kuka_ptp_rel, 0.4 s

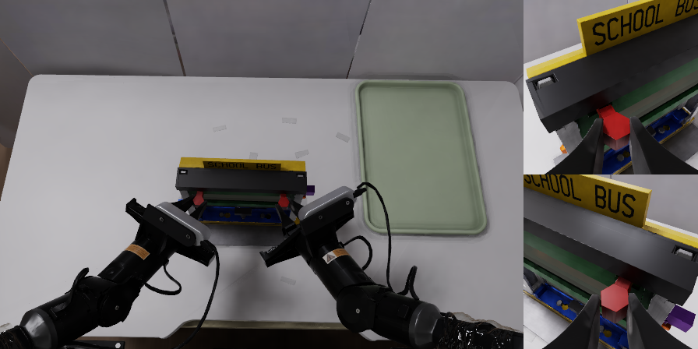R joints 62 82 -30 60 -33 -43, 263 -43 205, 77 46 -44, 51 -86 0, 17. L joints -46 69 -20 -36 -23 29, 263 111 203, 76 -47 -44, -53 -85 -1, 16. Camera 32 2 929, 37 0 -93, 2 -100 1

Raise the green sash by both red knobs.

R: PTP_REL {A1 1.30, A2 0.78, A3 -0.60, A4 4.26, A5 -2.74, A6 -1.41}
R: GRIP(0.0)
L: PTP_REL {A1 -1.77, A2 0.57, A3 -0.26, A4 -7.20, A5 -2.30, A6 4.64}
L: GRIP(0.0)
